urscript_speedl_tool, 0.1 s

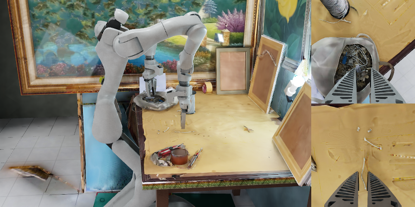R 153 778 1771, 0 100 0, -1 0 100, 25. L -28 721 2157, 3 100 4, -64 5 -77, 39. Base. Camera 823, 0 34 94, 100 0 0

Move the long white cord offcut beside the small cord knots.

speedl(in_tool([-0.019, -0.015, 0.040, 0.05, -0.02, -0.04]), a=5) # right
rq_move(200) # right
speedl(in_tool([0.000, 0.000, 0.000, 0.00, 0.00, 0.00]), a=5) # left
rq_move(171) # left
set_base([0.000, 0.000, 0.00])
